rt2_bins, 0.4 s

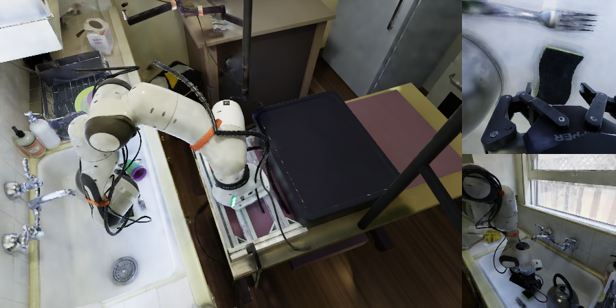R 467 -145 -135, 11 -3 -99, -30 95 -7, 81. Camera 169 523 1079, -19 -54 -82, -95 33 0

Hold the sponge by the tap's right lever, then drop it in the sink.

0 128 131 170 128 128 128 0
